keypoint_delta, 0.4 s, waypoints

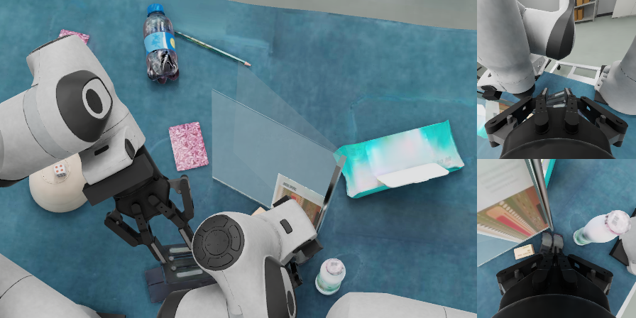R 80 1189 282, 32 93 17, 51 -2 -86, 1. L -95 1046 266, 46 60 -66, -89 27 -38, 36. Camera 1219, 0 93 36, 100 0 0

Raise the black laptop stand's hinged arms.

R492503496509503469503499476 L487479495496503499504501504
